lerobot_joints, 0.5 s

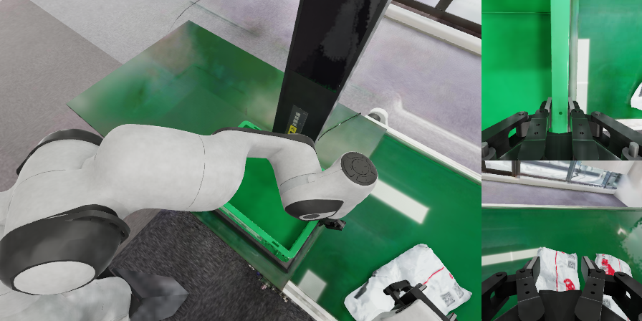R joints 33 -29 -45 -154 -120 147 55, 502 -371 299, 75 -44 -50, -36 -90 26, 52. L joints -5 32 -30 -101 17 128 -86, 559 -106 154, -1 -4 -100, -2 -100 4, 17. Camera 278 -47 878, 36 29 -89, 62 -78 0
{"right_j1.pos": 32.6, "right_j2.pos": -29.1, "right_j3.pos": -44.6, "right_j4.pos": -154.0, "right_j5.pos": -120.2, "right_j6.pos": 146.5, "right_j7.pos": 54.9, "right_grip.pos": 61, "left_j1.pos": -5.3, "left_j2.pos": 31.8, "left_j3.pos": -30.4, "left_j4.pos": -100.5, "left_j5.pos": 17.2, "left_j6.pos": 128.2, "left_j7.pos": -86.2, "left_grip.pos": 20}

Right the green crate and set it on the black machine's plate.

{"right_j1.pos": 32.6, "right_j2.pos": -29.1, "right_j3.pos": -44.6, "right_j4.pos": -154.0, "right_j5.pos": -120.2, "right_j6.pos": 146.5, "right_j7.pos": 54.9, "right_grip.pos": 61, "left_j1.pos": -6.2, "left_j2.pos": 32.5, "left_j3.pos": -28.6, "left_j4.pos": -100.3, "left_j5.pos": 19.1, "left_j6.pos": 128.0, "left_j7.pos": -87.8, "left_grip.pos": 0}
